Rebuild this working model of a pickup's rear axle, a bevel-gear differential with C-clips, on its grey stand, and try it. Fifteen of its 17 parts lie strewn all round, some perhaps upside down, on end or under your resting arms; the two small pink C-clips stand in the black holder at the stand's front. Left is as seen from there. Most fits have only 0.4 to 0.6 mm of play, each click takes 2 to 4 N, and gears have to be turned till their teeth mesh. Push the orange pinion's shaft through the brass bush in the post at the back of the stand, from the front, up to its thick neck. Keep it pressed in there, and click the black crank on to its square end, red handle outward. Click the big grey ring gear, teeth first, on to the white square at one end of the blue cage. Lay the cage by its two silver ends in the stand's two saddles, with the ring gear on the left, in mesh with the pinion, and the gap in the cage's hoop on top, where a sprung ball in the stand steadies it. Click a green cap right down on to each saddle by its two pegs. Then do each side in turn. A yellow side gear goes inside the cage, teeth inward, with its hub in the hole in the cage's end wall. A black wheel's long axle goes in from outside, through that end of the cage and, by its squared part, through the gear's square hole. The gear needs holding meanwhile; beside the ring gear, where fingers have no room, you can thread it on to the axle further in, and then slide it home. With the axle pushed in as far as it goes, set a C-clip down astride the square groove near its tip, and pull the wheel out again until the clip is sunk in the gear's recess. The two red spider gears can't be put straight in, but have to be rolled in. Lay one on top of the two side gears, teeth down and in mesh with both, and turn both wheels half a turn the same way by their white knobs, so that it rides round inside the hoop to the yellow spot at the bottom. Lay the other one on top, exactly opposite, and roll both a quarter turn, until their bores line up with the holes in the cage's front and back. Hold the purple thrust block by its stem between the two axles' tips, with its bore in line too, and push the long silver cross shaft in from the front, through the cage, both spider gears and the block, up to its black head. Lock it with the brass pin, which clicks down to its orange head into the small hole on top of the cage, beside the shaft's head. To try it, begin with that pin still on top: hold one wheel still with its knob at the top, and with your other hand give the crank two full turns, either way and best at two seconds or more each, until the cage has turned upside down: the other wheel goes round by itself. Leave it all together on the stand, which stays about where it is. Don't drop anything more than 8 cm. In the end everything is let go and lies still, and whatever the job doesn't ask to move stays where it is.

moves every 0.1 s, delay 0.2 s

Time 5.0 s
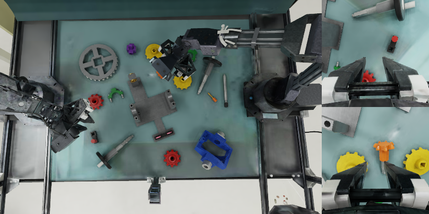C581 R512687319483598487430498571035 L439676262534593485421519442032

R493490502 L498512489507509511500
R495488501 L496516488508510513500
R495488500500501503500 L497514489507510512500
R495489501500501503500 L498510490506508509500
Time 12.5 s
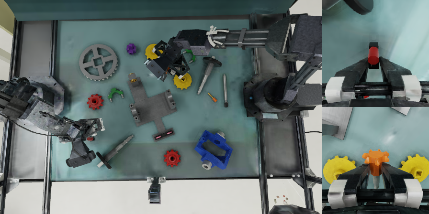C581 R508684320480598491430492571021 L433691260506599492405503470019

R489446493503494506490 L494493521486499493490
R488446491503493507490 L494494522486499493490
R486447487504489508490 L495494523485498493490
R485448485506486508490 L496493525484498492490
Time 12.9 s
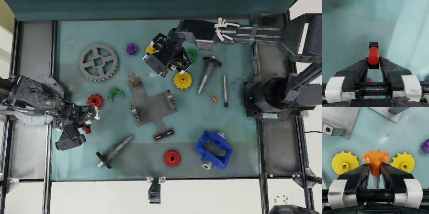C581 R507672318479597491426490567021 L431689266512597478404506472019

R486456485505488508490 L498494520486497494490
R485466482505485509490 L499494522483497494490
R482475480506483510490 L500493524480500493490
R480480477507480511490 L505491530478498492490
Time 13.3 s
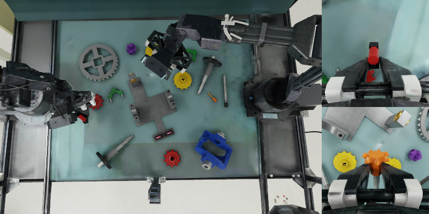C581 R503661314475596492417483553021 L431687274521590461404511474019

R479484475507480511490 L508490529477498492490
R479485476506480511490 L515488529477499491490
R479486477506480511490 L520487529477500490490
R479488476506480511490 L525487530478501490490
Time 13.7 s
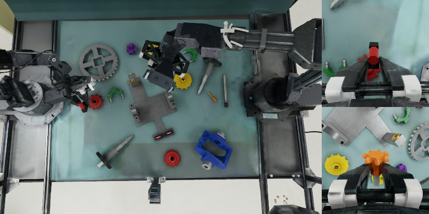C581 R498659306469595492409472530021 L432684285529575440405514472019

R479490476506480510490 L527487530478501490490
R485491482503487507490 L519490520485501493490
R485493483503489507490 L521491520486500493490
R484495483504487508490 L526490522484501491490
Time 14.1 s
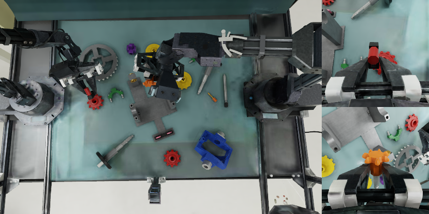C581 R492658299462592490407463504021 L441681294534554423406517470019

R485494484503488507490 L523490520486500492490
R485501483503488506490 L525490521486500492490
R484506481503486507490 L529489523485501491490
R485506483503488507490 L527489521486501492490
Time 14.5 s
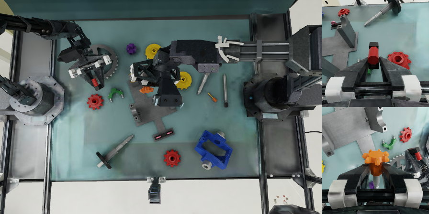C581 R489659295460591489410459490021 L448679300536540416407519469019

R487516484502489506490 L529489522486501492490
R490526486502490505490 L532488523485501491490
R492529488502492504490 L531488522486501491490
R493526493501495503490 L526488519488501492490
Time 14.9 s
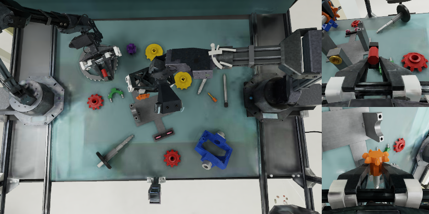C581 R485667290456588486416453474021 L459677309538520410408522466019

R494522498 L523489517490501493490
R496520502 L519490515492501494490
R496516503 L516490513494501495490
R497512503 L513491509495501496490
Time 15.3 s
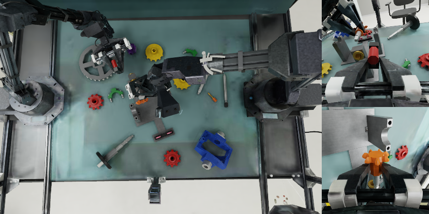C581 R483675289455588484417453470021 L466676314538508408409523464019

R498509504 L510491508496501496490
R498504504 L507492505497501497490
R498500503 L506495503498500497490
R499499502 L506497502
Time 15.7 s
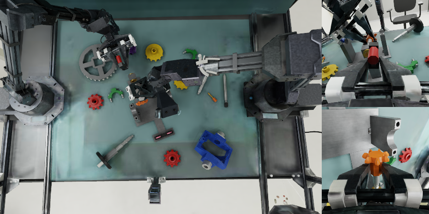C581 R483679289455588484417452470021 L470675317538503407410523464019

R498498502 L507499501
R499498502 L508499501
R498497503 L507498501
R499497502 L505496501
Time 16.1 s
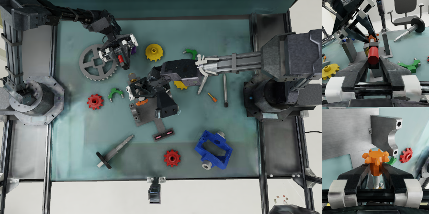C581 R483679289455588484417452470021 L471676317538502407410523463019

R499497501 L503495501
R499498500 L502494501
R499498500 L502493501
R500498500 L502494500
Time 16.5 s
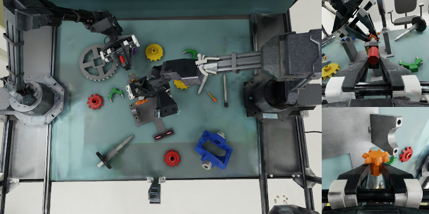C581 R483679290455588484417452471021 L472677317538502408410523463019

R499498500 L501495501
R499498500 L500496501
R499498500 L500497501
L500497500
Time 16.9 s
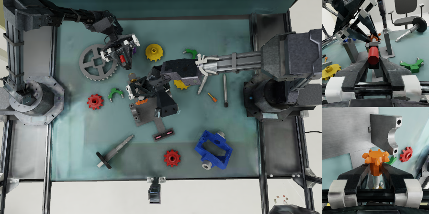C581 R483679290455588484417452471021 L472676317538501407410524463019

L500497500
R499498500 L500498500
R500498500
hold
hold
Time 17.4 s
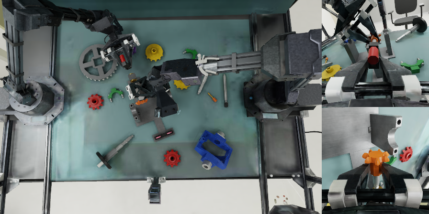C581 R483679290455588484417452471021 L472676317538501407410525463019

R500497499
R501497498
R500497497500499501490
R501497496
R501499496
R502500497
R502501497
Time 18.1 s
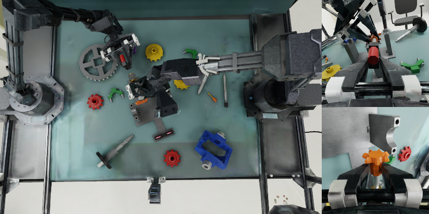C581 R482678289454587484418451470021 L472676317538501407410525463019

R501500498
R502501498
R502501498
R501500498
R500500498
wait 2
